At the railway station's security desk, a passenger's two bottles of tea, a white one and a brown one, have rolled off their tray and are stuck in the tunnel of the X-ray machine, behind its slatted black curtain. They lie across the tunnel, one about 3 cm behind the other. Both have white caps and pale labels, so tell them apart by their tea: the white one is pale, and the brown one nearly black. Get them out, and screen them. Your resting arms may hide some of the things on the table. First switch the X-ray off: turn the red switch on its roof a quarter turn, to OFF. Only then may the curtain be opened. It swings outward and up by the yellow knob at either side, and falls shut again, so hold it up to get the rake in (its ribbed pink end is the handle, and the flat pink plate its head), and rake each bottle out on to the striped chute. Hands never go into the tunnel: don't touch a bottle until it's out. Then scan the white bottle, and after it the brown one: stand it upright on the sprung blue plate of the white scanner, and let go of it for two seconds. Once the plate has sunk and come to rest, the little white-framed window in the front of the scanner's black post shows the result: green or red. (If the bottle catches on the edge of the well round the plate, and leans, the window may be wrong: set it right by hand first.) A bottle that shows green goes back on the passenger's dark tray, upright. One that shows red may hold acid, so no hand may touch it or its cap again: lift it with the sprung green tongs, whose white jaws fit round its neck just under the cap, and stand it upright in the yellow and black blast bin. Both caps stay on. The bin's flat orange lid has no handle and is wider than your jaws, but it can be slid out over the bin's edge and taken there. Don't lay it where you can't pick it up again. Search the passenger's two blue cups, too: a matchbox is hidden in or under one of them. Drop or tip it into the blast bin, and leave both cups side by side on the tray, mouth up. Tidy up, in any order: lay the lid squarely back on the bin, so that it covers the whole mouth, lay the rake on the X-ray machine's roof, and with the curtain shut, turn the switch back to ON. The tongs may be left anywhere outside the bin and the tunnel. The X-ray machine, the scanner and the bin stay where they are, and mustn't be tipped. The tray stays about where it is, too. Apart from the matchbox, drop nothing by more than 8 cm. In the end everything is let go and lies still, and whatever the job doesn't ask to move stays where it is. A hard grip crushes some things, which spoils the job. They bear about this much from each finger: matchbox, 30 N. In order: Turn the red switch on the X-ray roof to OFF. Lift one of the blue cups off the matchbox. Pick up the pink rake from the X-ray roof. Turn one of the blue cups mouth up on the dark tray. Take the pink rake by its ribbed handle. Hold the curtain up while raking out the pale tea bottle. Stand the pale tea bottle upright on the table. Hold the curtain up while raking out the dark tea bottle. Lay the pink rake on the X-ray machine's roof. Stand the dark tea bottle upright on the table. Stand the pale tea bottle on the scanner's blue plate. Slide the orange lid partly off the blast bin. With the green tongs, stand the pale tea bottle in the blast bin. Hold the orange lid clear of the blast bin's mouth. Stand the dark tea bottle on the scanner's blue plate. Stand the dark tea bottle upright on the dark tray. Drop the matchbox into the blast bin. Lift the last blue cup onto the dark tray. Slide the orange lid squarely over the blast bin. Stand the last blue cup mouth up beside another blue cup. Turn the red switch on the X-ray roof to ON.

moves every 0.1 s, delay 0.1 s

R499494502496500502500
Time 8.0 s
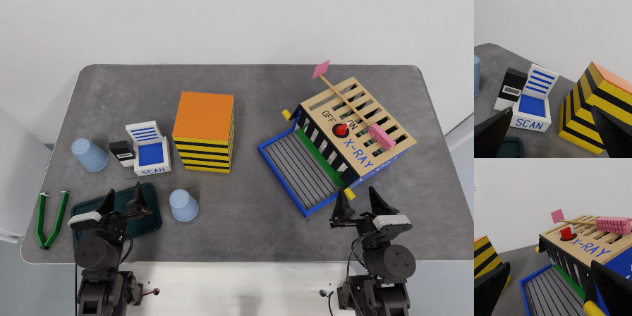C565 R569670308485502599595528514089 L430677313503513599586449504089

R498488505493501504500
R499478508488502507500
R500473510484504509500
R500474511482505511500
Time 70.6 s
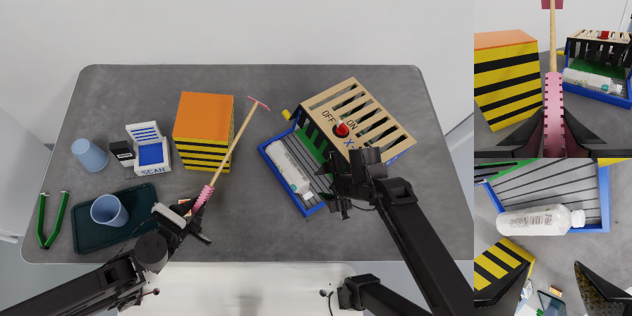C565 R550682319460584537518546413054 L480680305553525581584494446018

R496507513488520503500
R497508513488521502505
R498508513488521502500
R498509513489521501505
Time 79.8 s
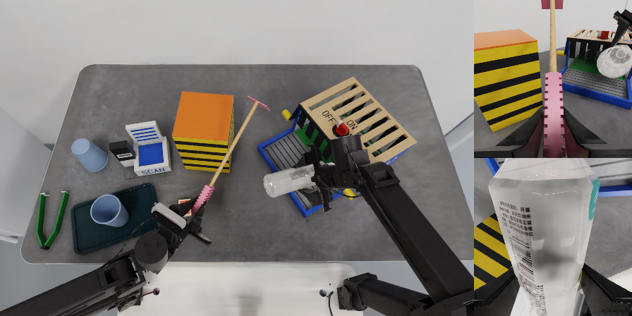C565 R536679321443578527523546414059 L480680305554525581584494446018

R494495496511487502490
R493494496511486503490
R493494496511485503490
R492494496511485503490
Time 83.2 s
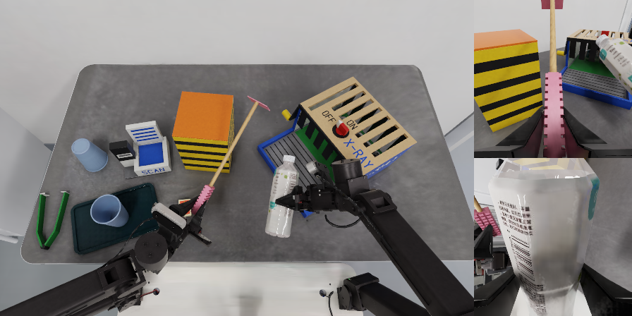C565 R528682300417555508555579525059 L480680305554525581584494446018

R490502487518484505490
R489501487518484506490
R489501487518485506490
R489501486518485507490
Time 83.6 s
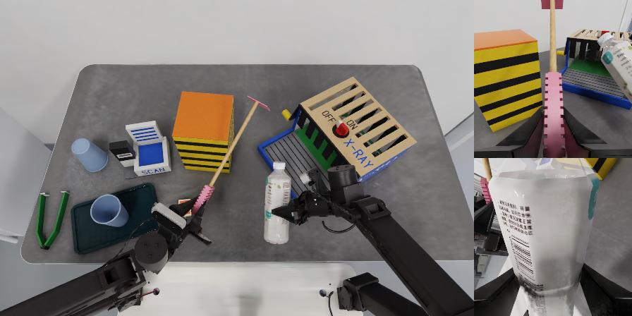C565 R525685295414551504545573551059 L480680305554525581584494446018

R489501486519485507490
R490501486519486507490
R490501487519486507490
R490501487519486507490
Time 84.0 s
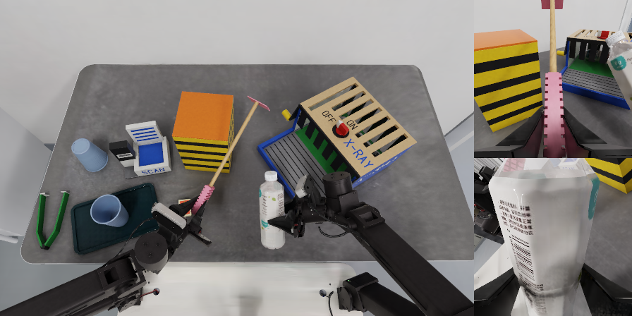C565 R523688291411545500531561573059 L480680305554525581584494446018

R489502486519486507490
R490502486519486507490
R490502486519487507490
R490502486519487508490
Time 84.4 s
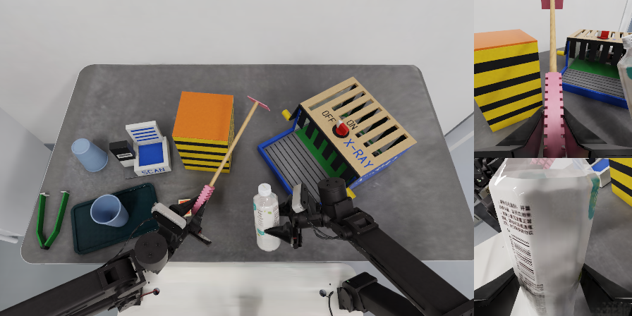C565 R520690288409540497517545588059 L480680305554525581584494446018

R491503486518488508490
R491504487518488508490
R491506487518489508490
R491508487518489507490
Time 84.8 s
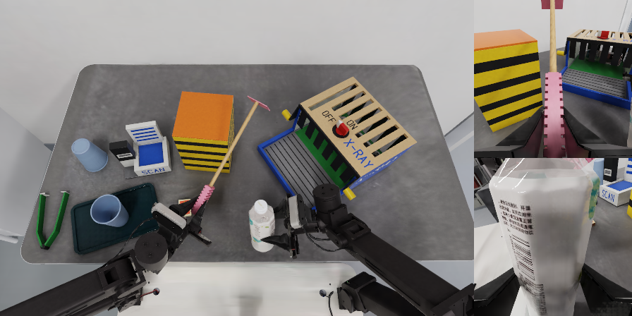C565 R517694285406534492499521598059 L480680305554525581584494446018

R493512488516490507490
R494516490514491506490
R496519492509494504490
R497518495505496503490
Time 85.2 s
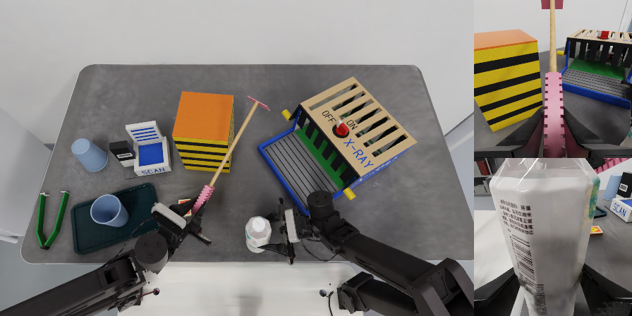C565 R514700282405530488488502599059 L480680305554525581584494446018

R499515496502497502490
R500512496
R501506495
R501502495
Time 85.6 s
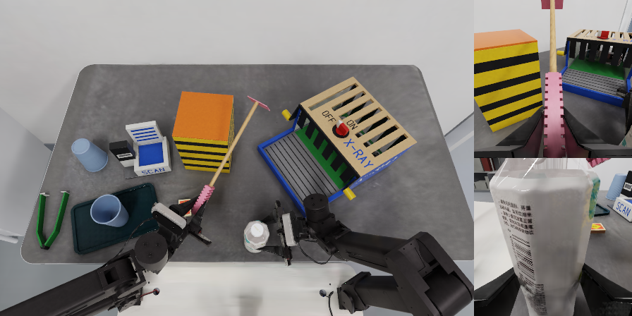C565 R514706282405529487486498599059 L480680305554525581584494446018

R502502496498500501526
R502502496498500500526
R501502496497500500522
R503507497495502497505
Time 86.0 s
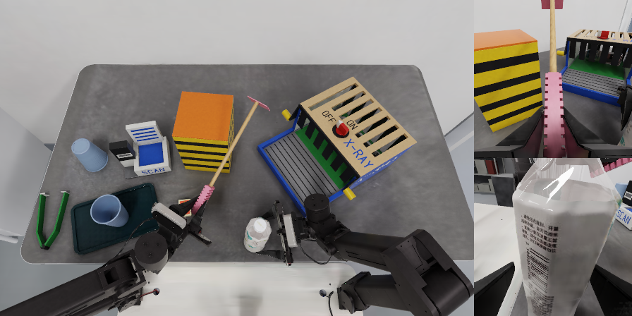C565 R513704282404526486484495599081 L480680305554525581584494446018

R502507498496502497500
R501505499498501498500
R501503500
R507501500499501497500
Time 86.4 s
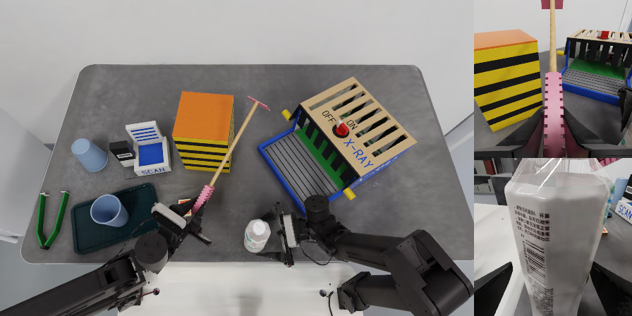C565 R514706281405527486485498599084 L480680305554525581584494446018

R514498501500500496500
R524493503501501493500
R532489501501500490500
R523493497500499493500
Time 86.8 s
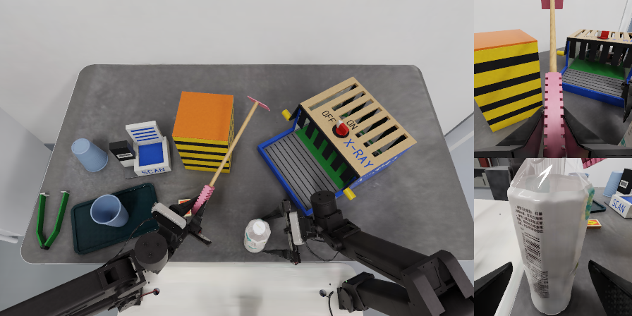C565 R518704283406532489488498599084 L480680305554525581584494446018

R519489493498502492500
R518480497499507490500
R519473502500512487500
R518476500499514486500
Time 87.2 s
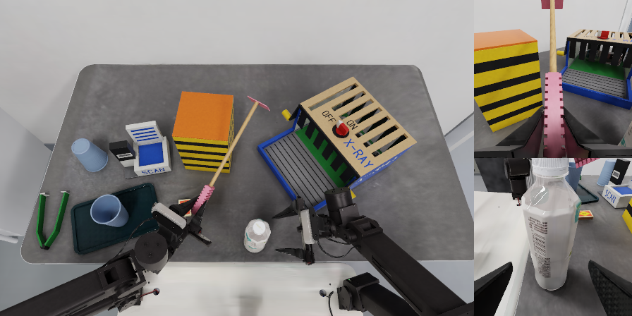C565 R528697283411544496494498600084 L480680305554525581584494446018

R515480500498513488500
R512484500497511490500
R507492500497506494500
R503497500498503498500
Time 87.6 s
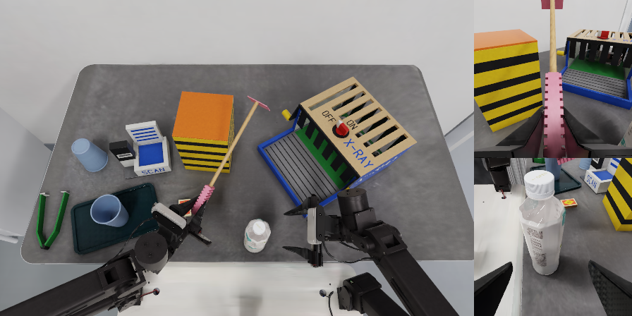C565 R532689284417556507508498600084 L480680305554525581584494446018

hold
R500498500
hold
hold
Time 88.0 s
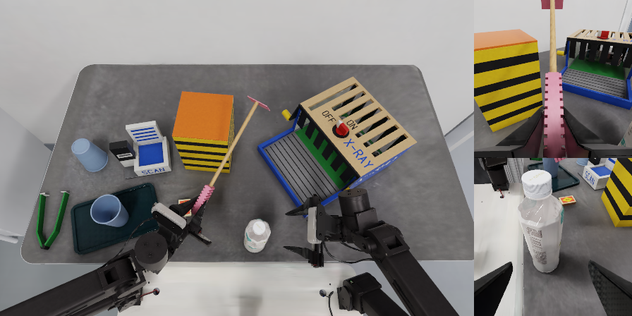C565 R533689283419558508510500599084 L480680305554525581584494446018

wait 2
R507498501500503500500
R513498502500506500500
R525497503500510500500
R533496504500513500500
R522497501500508500500
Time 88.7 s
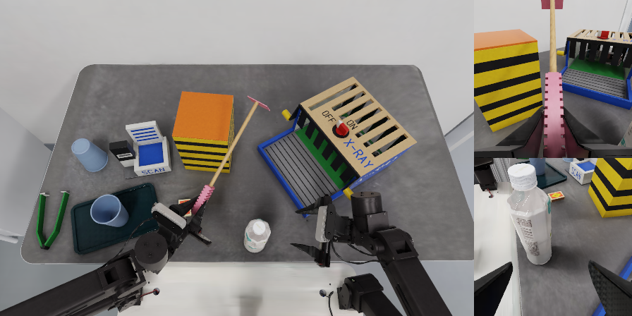C565 R540688285421559518523500597084 L480680305554525581584494446018

R522496500501507500500
R529495502501511501500
R526496501501510501500
R525496500500509501500
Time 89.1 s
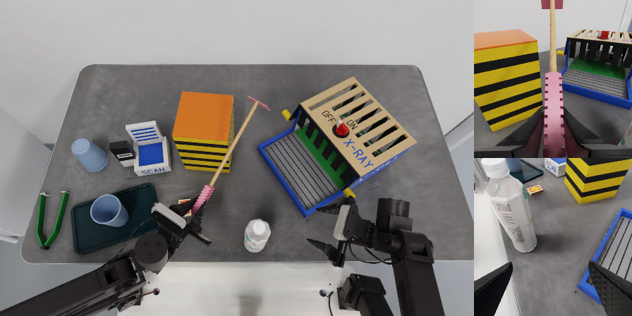C565 R551687287426559531538500592084 L480680305554525581584494446018

R530495503501512500500
R525495502501510500500
R525496504501510501500
R529497509501513501500
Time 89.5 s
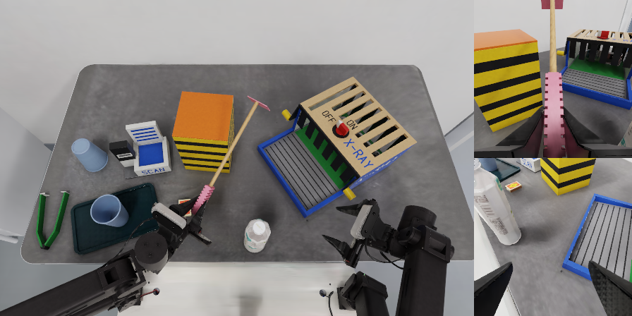C565 R562686288432561542553500585084 L480680305554525581584494446018

R522497508502510501500
R521499512502510500489
R525501518501514501489
R521500516501512501493
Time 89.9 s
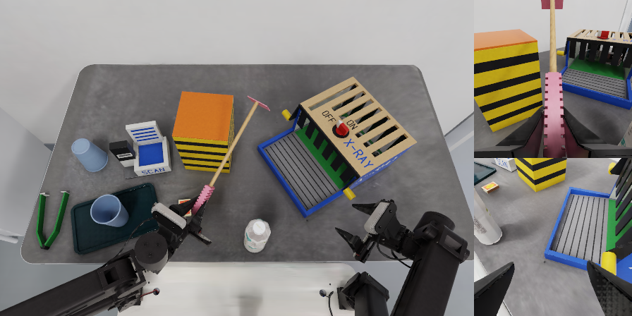C565 R571687292440561552566499575077 L480680305554525581584494446018

R520502520501513501486
R521505525500515501487
R519505524501513501492
R516510524500512501491
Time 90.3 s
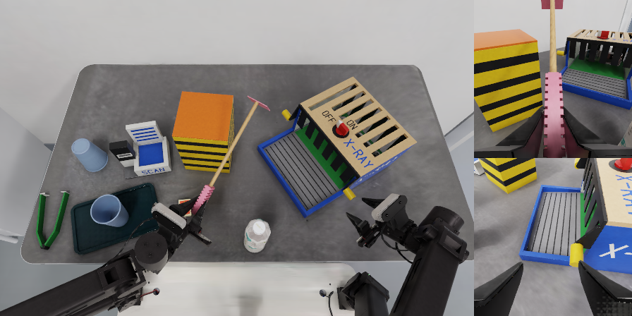C565 R578688300450560562577499563062 L480680305554525581584494446018

R512515526500511501491
R507519526500509500495
R502520523500506500500
R498518517
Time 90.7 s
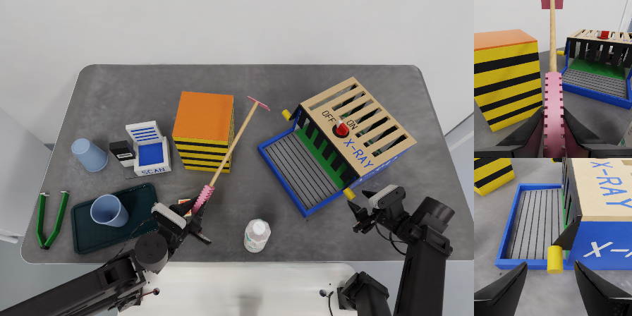C565 R581695308457561567584500555053 L480680305554525581584494446018

R498515514
R498510510
R498508508
R499504505501500500460
